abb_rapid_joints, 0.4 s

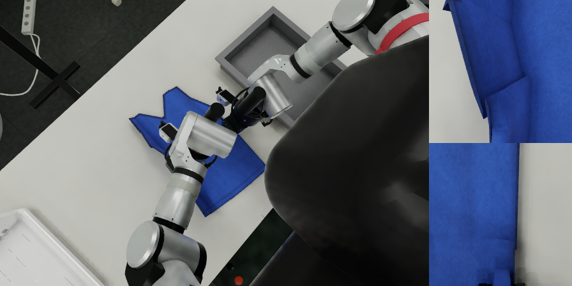R joints -67 -52 98 -85 -52 21 -7, 314 -157 25, 17 30 -94, -10 -94 -32, 12. L joints -64 11 -62 -67 26 92 28, 344 43 87, 18 29 -94, -8 -95 -31, 12. Camera 176 81 922, 16 -17 -97, -73 -68 0
T_ROB_R: MoveAbsJ [-66.7,-52.1,98.3,-85.0,-52.3,21.5,-7.3], vmax, fine, tool0;
T_ROB_R: g_MoveTo 11.6;
T_ROB_L: MoveAbsJ [-63.9,11.1,-62.1,-66.9,25.8,91.6,28.5], vmax, fine, tool0;
T_ROB_L: g_MoveTo 11.7;

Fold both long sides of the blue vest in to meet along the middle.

T_ROB_R: MoveAbsJ [-67.2,-52.0,95.3,-88.7,-49.8,29.0,-5.2], vmax, fine, tool0;
T_ROB_R: g_MoveTo 0.0;
T_ROB_L: MoveAbsJ [-62.2,21.9,-61.6,-84.9,33.8,91.5,24.2], vmax, fine, tool0;
T_ROB_L: g_MoveTo 35.8;
